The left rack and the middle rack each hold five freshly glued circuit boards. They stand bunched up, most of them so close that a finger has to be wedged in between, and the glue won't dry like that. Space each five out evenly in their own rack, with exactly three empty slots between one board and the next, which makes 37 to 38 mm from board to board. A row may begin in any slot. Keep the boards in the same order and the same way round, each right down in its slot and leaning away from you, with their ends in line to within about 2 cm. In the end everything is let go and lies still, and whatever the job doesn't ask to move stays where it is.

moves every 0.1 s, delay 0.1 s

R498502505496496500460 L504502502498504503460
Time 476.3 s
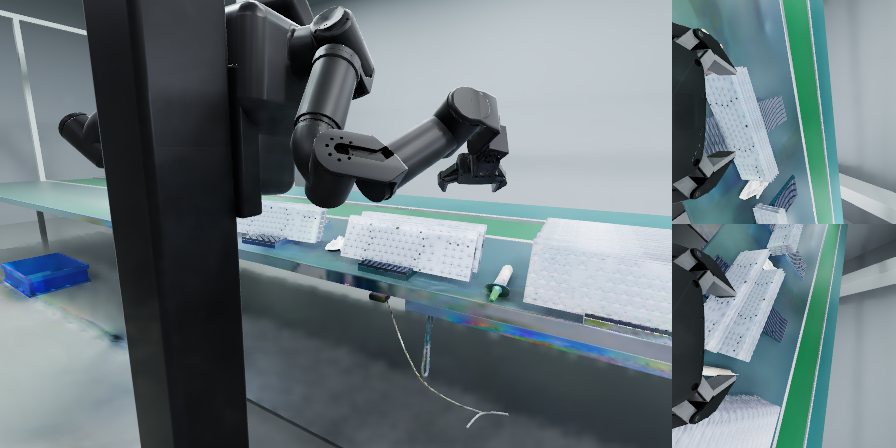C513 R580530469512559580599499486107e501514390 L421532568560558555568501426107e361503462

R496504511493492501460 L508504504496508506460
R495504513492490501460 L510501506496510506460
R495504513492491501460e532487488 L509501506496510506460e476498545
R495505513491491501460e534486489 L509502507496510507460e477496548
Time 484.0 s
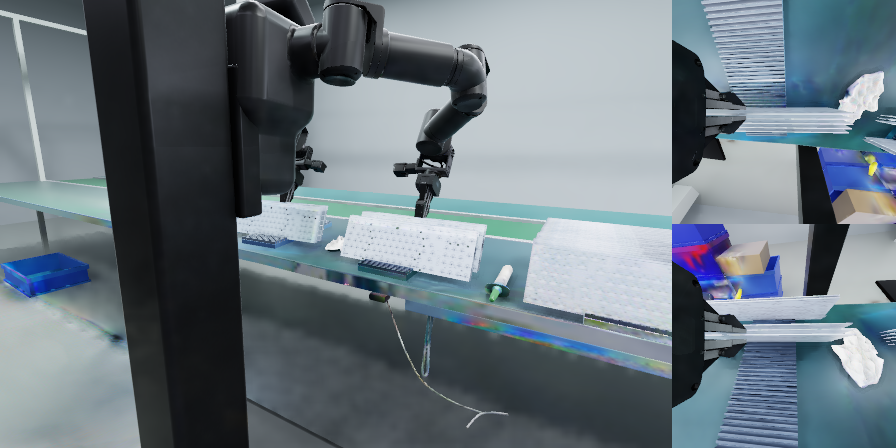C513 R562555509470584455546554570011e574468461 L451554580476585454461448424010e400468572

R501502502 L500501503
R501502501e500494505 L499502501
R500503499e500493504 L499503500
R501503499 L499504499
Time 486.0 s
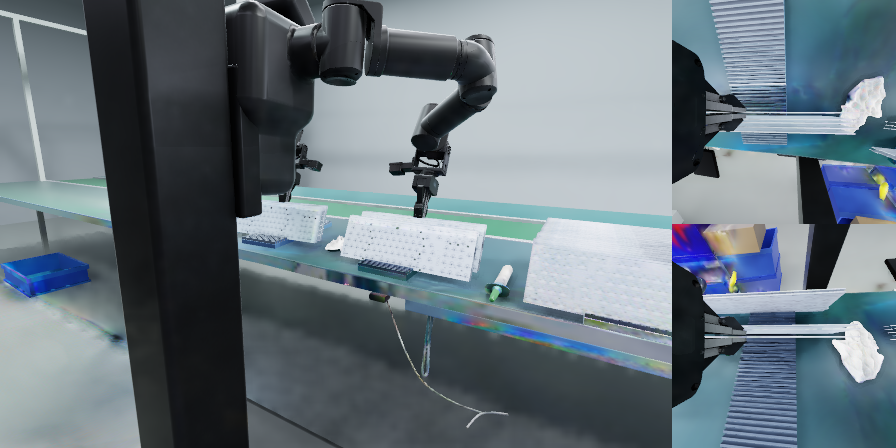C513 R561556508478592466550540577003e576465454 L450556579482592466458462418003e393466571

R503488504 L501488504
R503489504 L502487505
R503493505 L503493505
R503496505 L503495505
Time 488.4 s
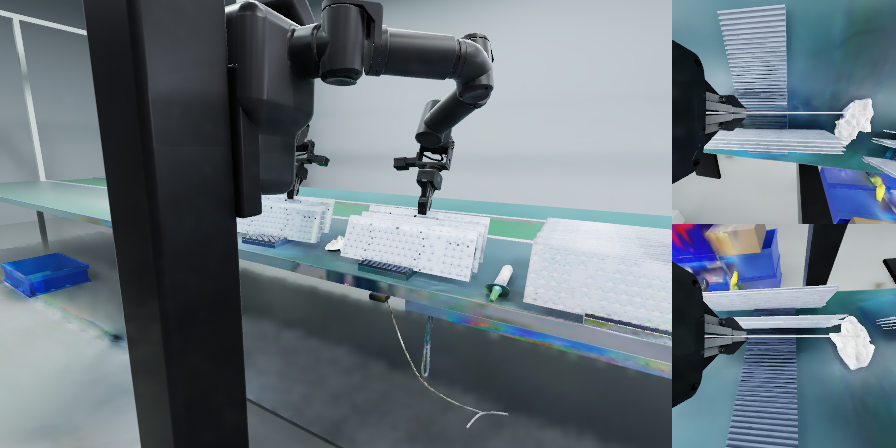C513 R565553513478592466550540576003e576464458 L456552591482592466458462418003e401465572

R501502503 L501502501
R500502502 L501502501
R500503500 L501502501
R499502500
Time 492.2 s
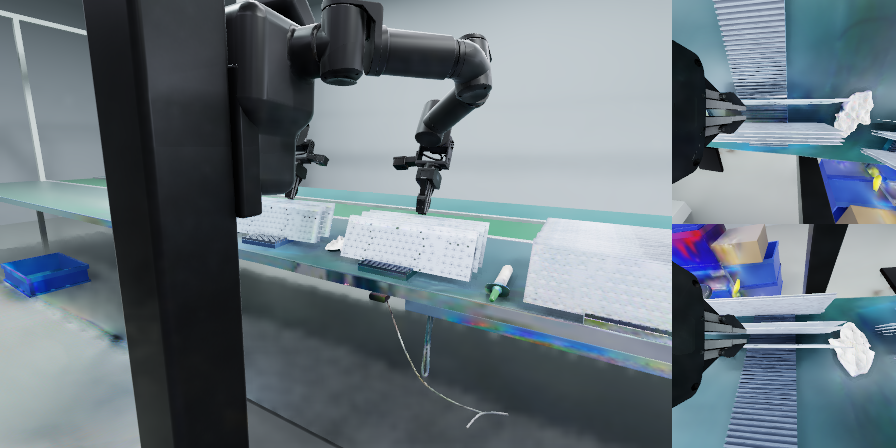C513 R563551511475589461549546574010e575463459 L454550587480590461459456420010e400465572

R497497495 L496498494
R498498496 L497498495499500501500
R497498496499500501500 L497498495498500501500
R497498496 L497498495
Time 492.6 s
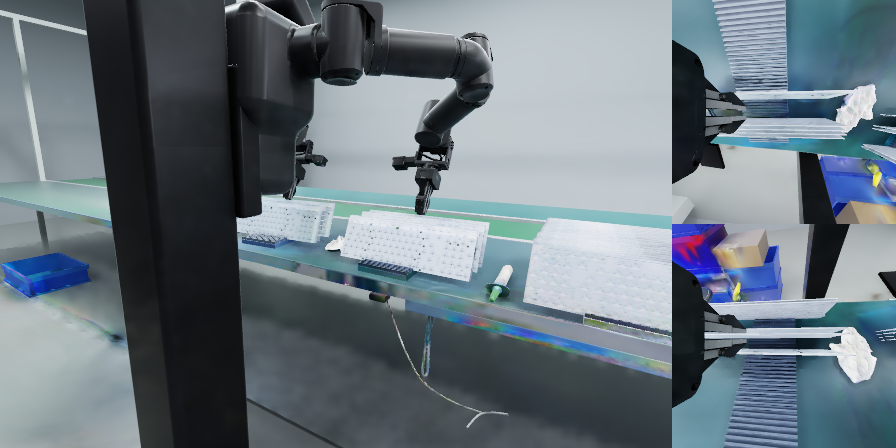C513 R562550509473588460548548573010e576463458 L452550585479589459459454421010e399465572

R498498496498500501500 L496498495498500501500
R498498497 L496498496
R498498498 L497499497
R498498498499500501500 L498499497
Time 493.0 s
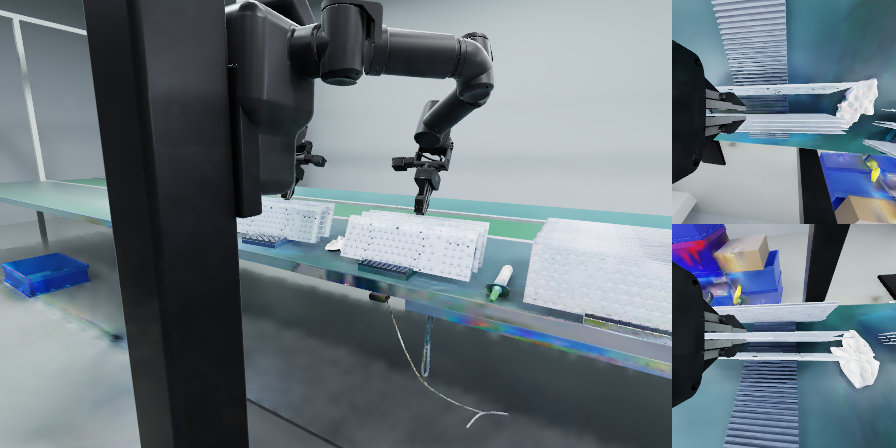C513 R561550508473587458548550572010e576463458 L451550583478588457460452422010e398465572

R499498498e500493502 L498499497499500500500
R499498498e500493502 L498498497
R500497499500499500500 L498498497e501494501
R498498498 L498499497499500501500e502493501
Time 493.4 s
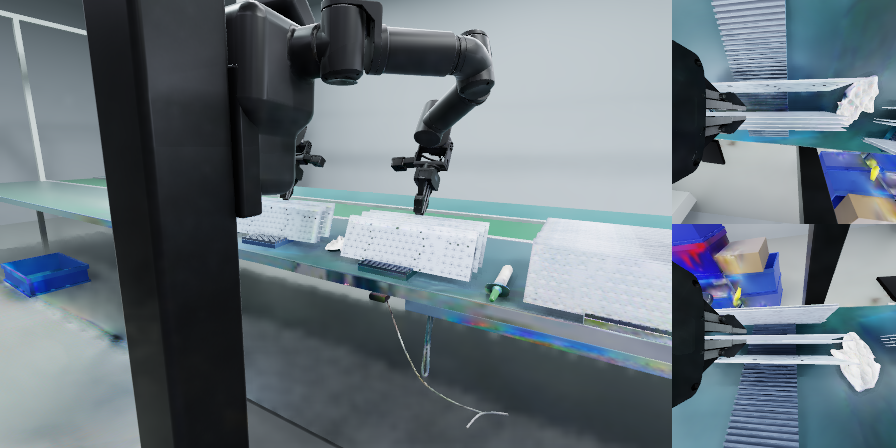C513 R560550507472586457548551571010e576461458 L450550581478587456460451423010e397464572

R498498498499500501500 L498498499
R499498499 L499498499
R499499499499500501500 L499499498499500501500
R499500498498500502500 L498500498498500501500
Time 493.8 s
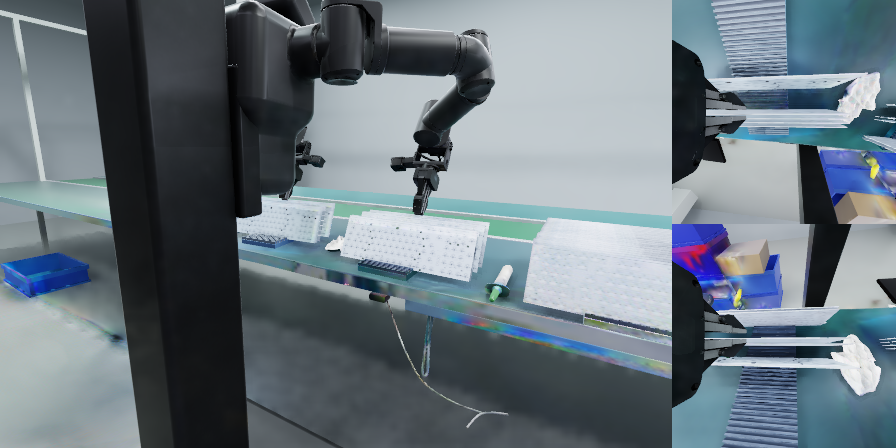C513 R560550506471585456547552571010e576461458 L450550580477587456460450423010e398463572

R498500498 L498501498498500501500
R499501498 L498501498
R499501499 L499501499
Re500495503
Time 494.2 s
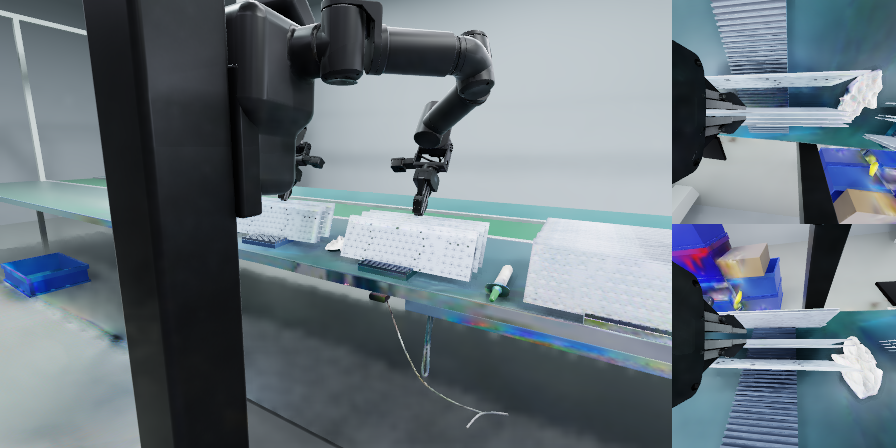C513 R559550505470584455547554570010e576461458 L449550580476586454461449424010e398463572

Re500495503
R501498502
R501498502
R500498501
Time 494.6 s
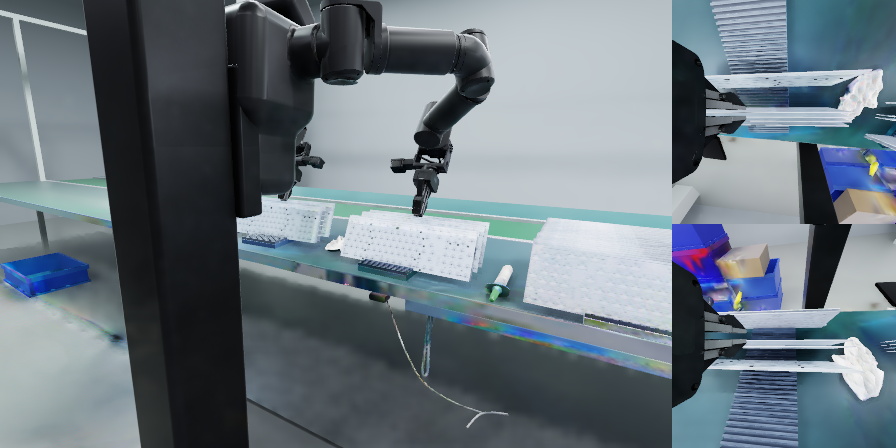C513 R559550505470584455546554570010e576461459 L449550580476586454461448424010e398464572

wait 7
R500502499 L500503498
R500503499 L499506497
R500504499 L498508496
R499504498 L498508496
R500503499 L499505497
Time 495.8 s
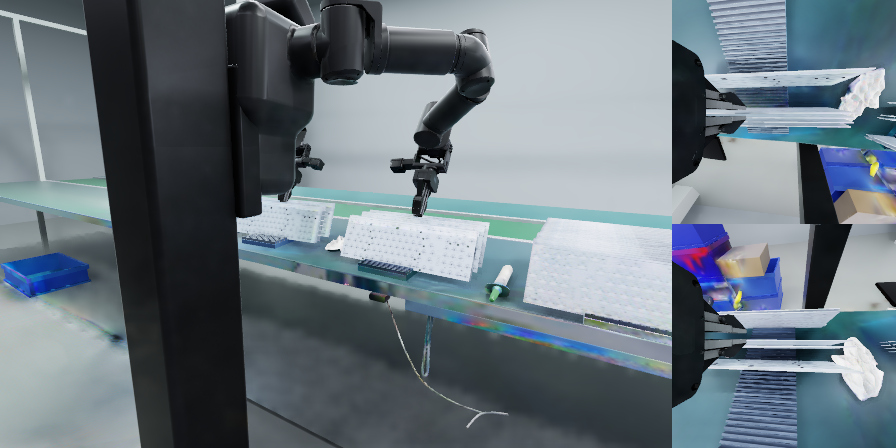C513 R559551505470584455546554570010e576461459 L449553579476586454461449424010e398464572

R500503499 L499503498
R500503499 L499503499
R500502499 L499503499
L500502499
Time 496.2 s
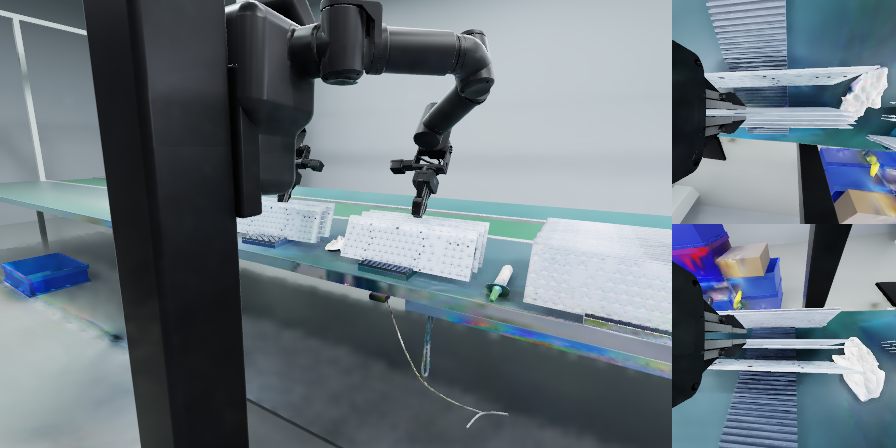C513 R559552504470584455546554570010e576461459 L449553578476586454461448424010e398465572

R500502500 L500502500
R501502501
R502502502 L501502502
R502502503 L502502503
R501501502 L501501503
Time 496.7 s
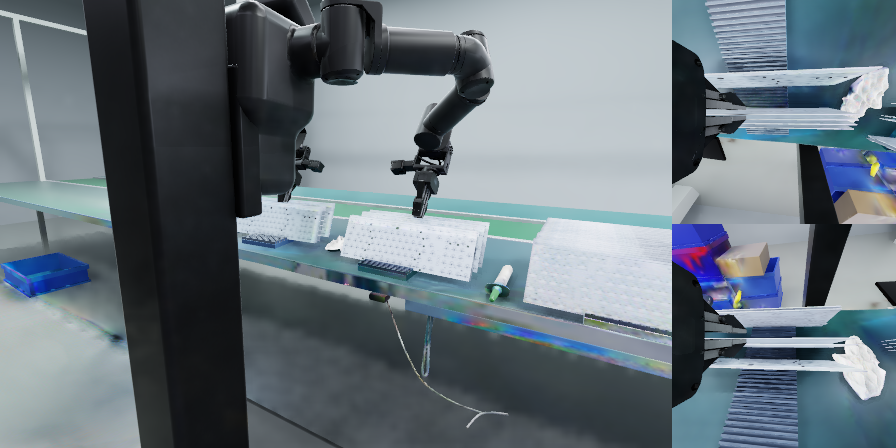C513 R559552505470584455546554570010e575461459 L449554579476586454461448424010e398465572

R500502500 L500502501
R499504499 L500503500
R499504499 L500504499
R499504499502500499500 L499503499502500499500
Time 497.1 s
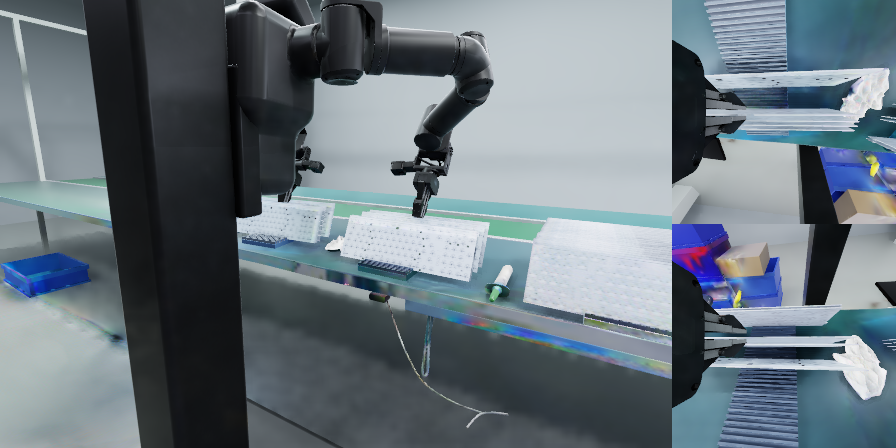C513 R559553505470584455546554570010e576462459 L449555579476585454461448424010e398466572

R499504499504500497500 L499502498504500498500
R499504499505500497500 L498501497505500497500
R499504499505500497500 L499500497505500497500
R500502499503500498500 L499499499503500498500
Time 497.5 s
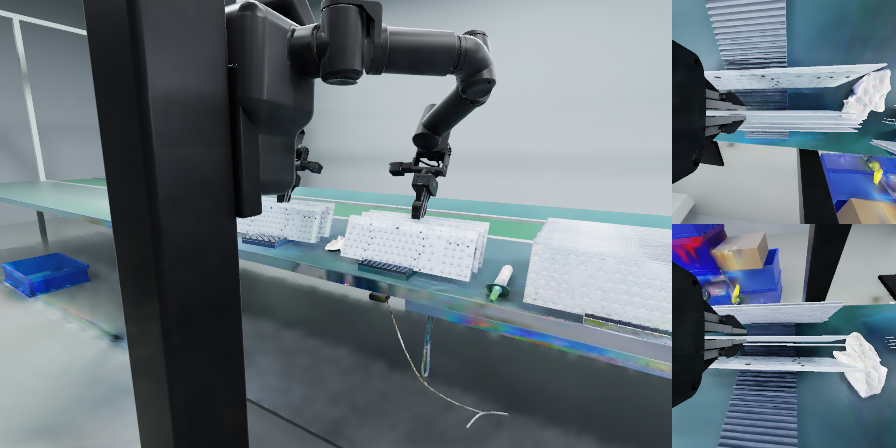C513 R559555504473588460548548573010e576462456 L448556578479589459459454421010e395465571

R500502499503499498500 L500498499503500498500
R500503499504500497500 L499499499505500498500
R499504499505500496500 L499499497506500497500
R499503499504500497500 L499499497504500498500
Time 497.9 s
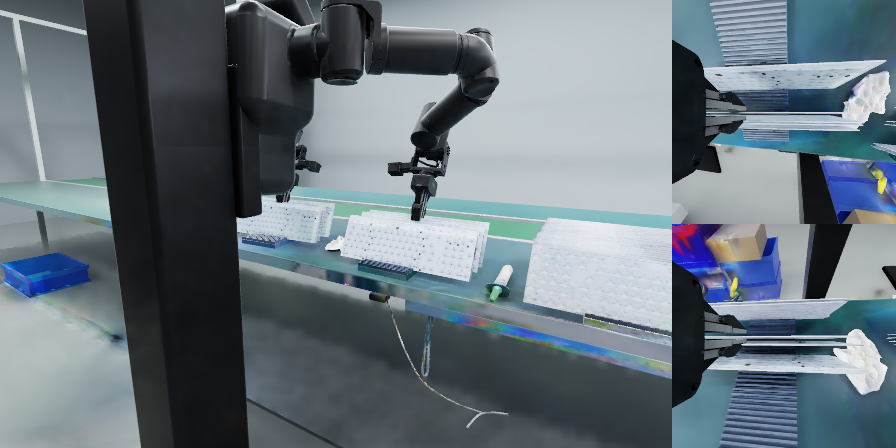C513 R558556504477591465550542576010e577462454 L448556577482592465458461418010e392465571

hold
hold
hold
hold
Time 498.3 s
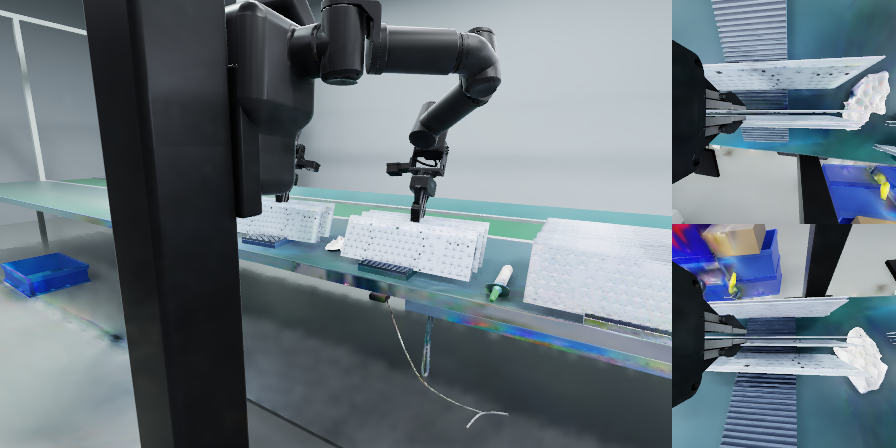C513 R558556504478591466550541576010e577462453 L448556577482592466458462418010e391465570

R501499500500500500491 L501499501500500500490
R501499500500500500491 L501498501500500500490
R502493502 L501493503
R503488504 L502488505
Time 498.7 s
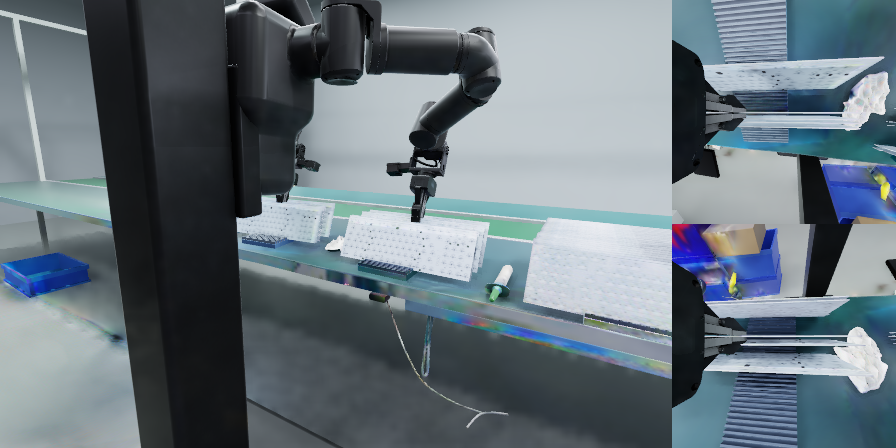C513 R558556504478591466550541576003e577461453 L448555577482592466458462418003e391464571

R503488505 L502489505
R501493502 L502494505
R499495499 L503496505
R497497496 L503497505
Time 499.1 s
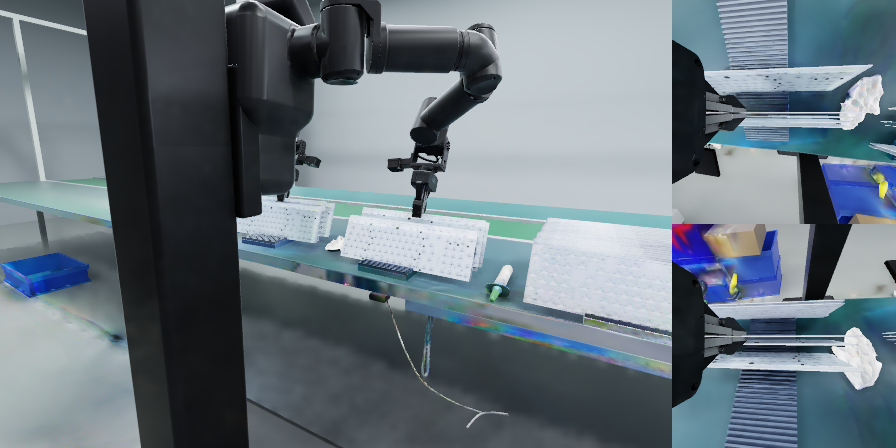C513 R559552504478591466550540576003e577460452 L449552579482592466458462418003e391463571

R496498495 L503499505
R496499495 L503500505
R496499495 L503500504
R496499495 L502500503
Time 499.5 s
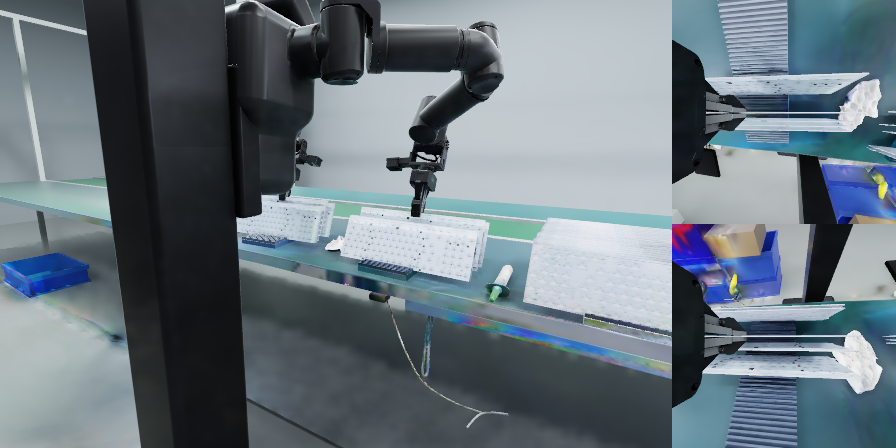C513 R558552502478592466550540577003e578460451 L450552581482592466458462418003e393463571

R497500495 L502500503
R497500496 L502501503
R497500496 L502501502
R497499496 L501501502
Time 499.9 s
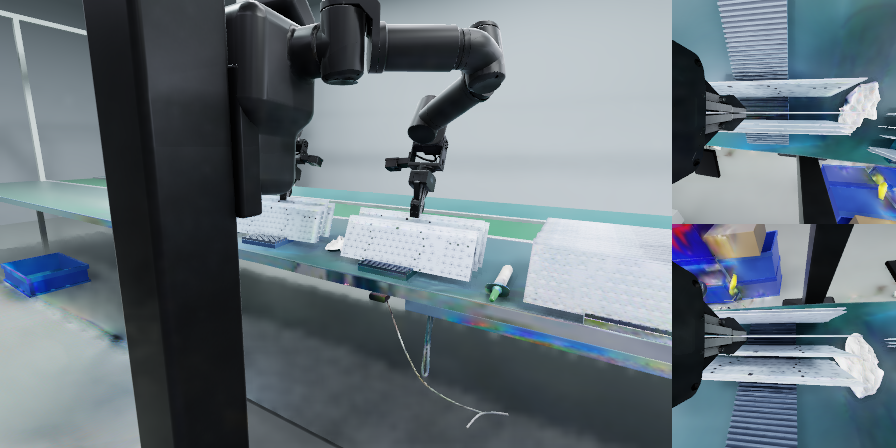C513 R557552501478592466550540577003e578460449 L450552582482592466458462418003e393463571

R497499496 L501500502
R497500497 L501500502
R498500497 L501501501
R498500496 L502501501
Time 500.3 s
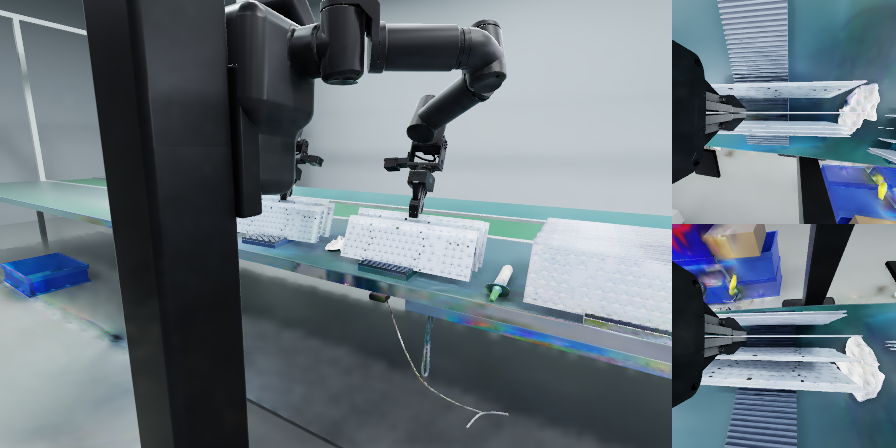C513 R556552500478592466550540577003e578460449 L451552583482592466458462418003e394463571

R498500497 L501501501
R498500498 L501501501
R498501497 L501502502
R498502497 L501503501
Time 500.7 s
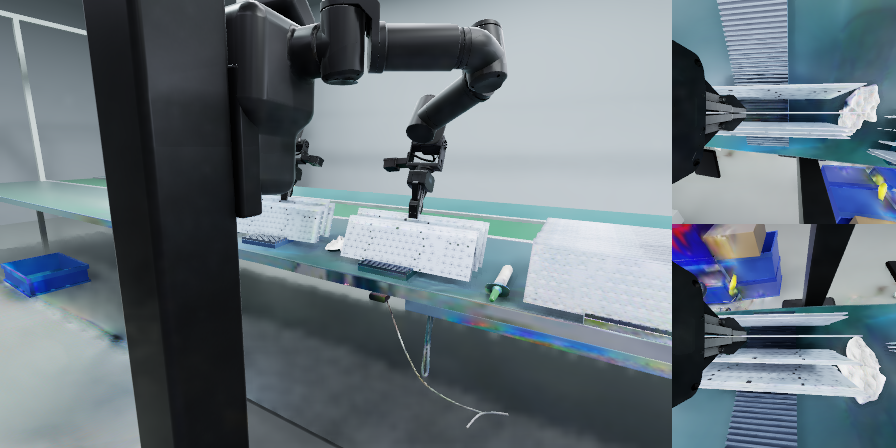C513 R555552499478592467550540577003e578460448 L451552583482592466458462418003e394463571

R498503498 L501503500
R499503499 L501503500
L501502500
hold
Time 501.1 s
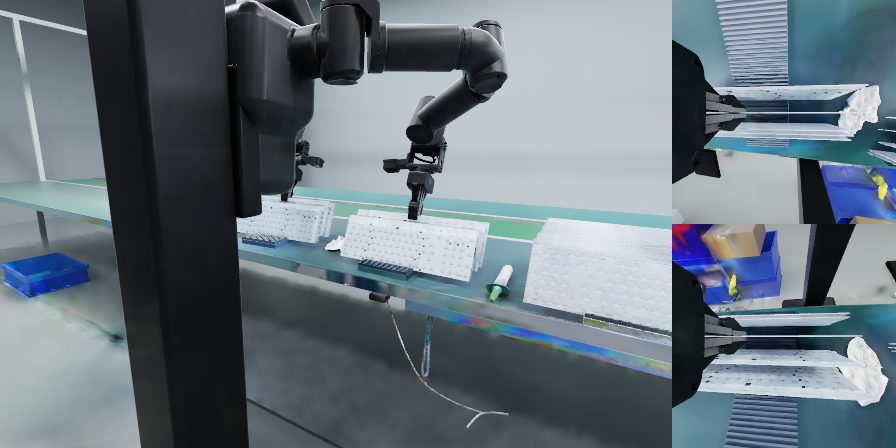C513 R555553498478592466550540576003e578460448 L451553583482592466458462418003e395464571

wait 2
R499501500 L500502500
R498501499 L500503500
R499503499 L500503500
R499504499 L500504500
R500503500 L500504500
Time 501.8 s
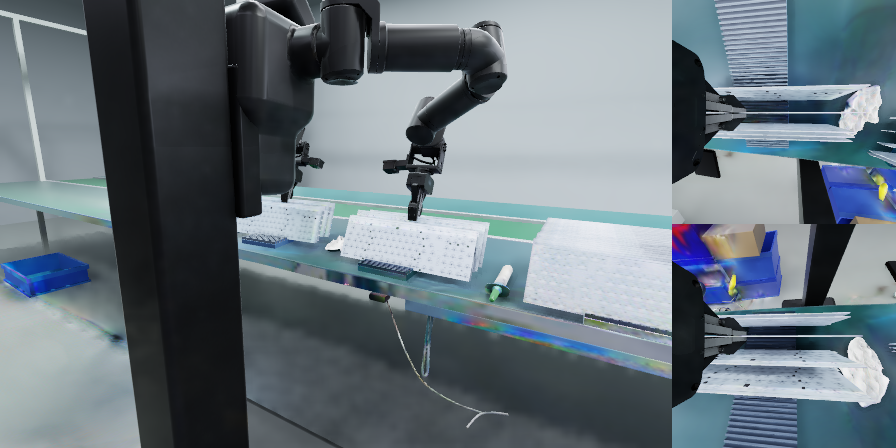C513 R555554498478591466550540576003e578461448 L451554583482592466458462418003e395464571

R499503500 L500503499
R499503499 L500503499
R499503498 L500503499
R499504499 L499504499
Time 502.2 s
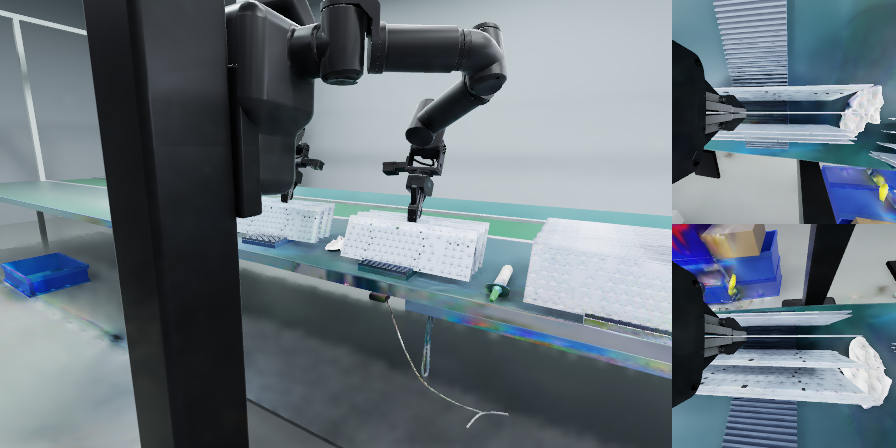C513 R554555498478591466550540577003e578461448 L451555583482592466458462418003e395465571

R499503499 L499503499
L500502499
hold
hold
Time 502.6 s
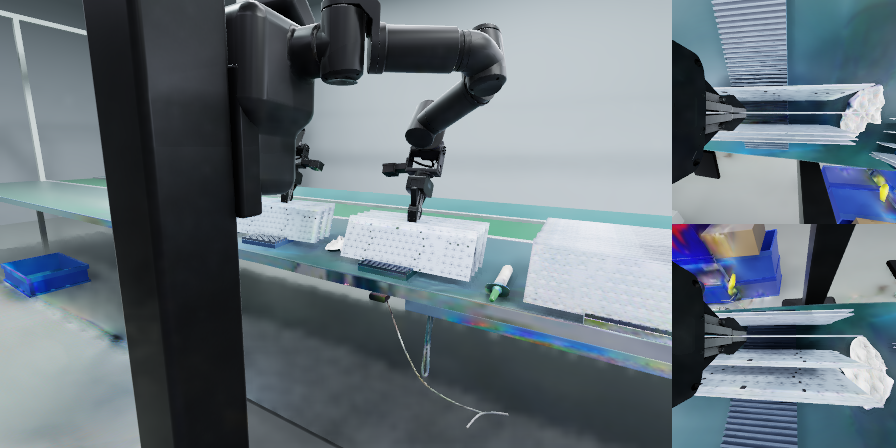C513 R554556498478591466550541576004e578461448 L451556583482592466458462418003e396465571

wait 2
R500500500499500501514 L500501500499500500514
R500499500499500501508 L500500500499500500507
R502494502500500500505 L500494502500500500505
R503489504 L501488504
R504488505 L502486506
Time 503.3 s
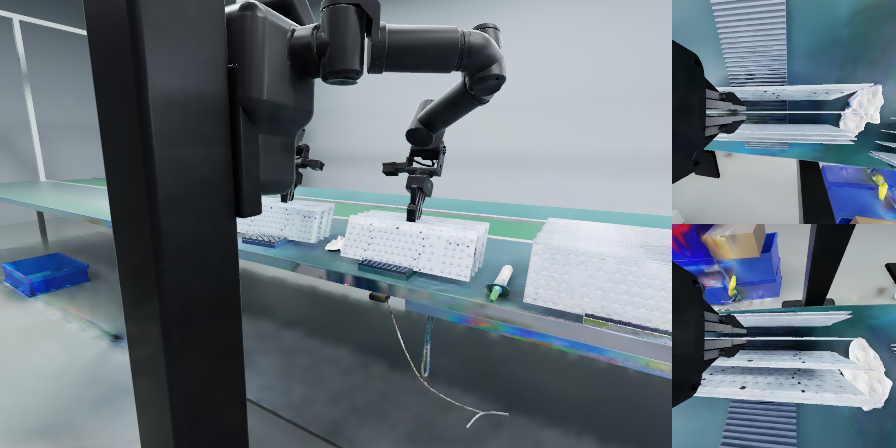C513 R554554498477591465550541576010e578461448 L451554583482592465458461418010e396464571

R502488502499500500500 L500488502499500501500
R500488498498500501500 L498489498498500501500
R498493495498500501500 L496493493497500501500
R497497493497501501500 L494496491497500502500
